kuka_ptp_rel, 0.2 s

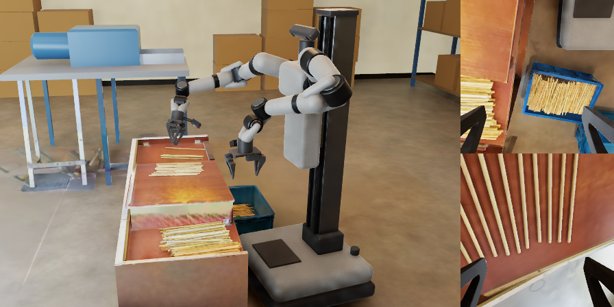R joints -17 70 -12 -93 -51 -63 -31, 437 -340 156, 26 37 -89, 35 82 44, 89. L joints -53 72 -74 -141 -6 57 -57, 308 173 178, 0 -1 -100, -100 2 0, 89. Camera 933 1690 857, -33 -88 -34, -94 35 0

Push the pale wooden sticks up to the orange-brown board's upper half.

R: PTP_REL {A1 -5.18, A2 -0.51, A3 -8.99, A4 3.45, A5 -5.06, A6 0.34, A7 3.66}
L: GRIP(88.8)
